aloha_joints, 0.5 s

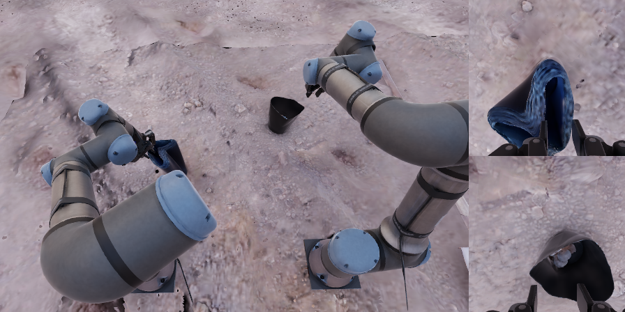R joints -84 -106 -97 -58 103 -184, 618 -309 255, 11 24 -96, -20 96 22, 42. L joints -54 -73 -135 -60 76 174, 382 337 211, 16 -18 -97, -64 73 -24, 28. Camera -143 7 1046, 52 1 -86, -2 -100 -2
[-0.942, -1.277, -2.361, -1.047, 1.323, 3.039, 0.32, -1.461, -1.854, -1.697, -1.020, 1.803, -3.209, 0.48]

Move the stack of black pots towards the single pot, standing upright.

[-0.922, -1.250, -2.397, -1.041, 1.336, 3.081, 0.32, -1.461, -1.854, -1.697, -1.020, 1.803, -3.208, 0.48]
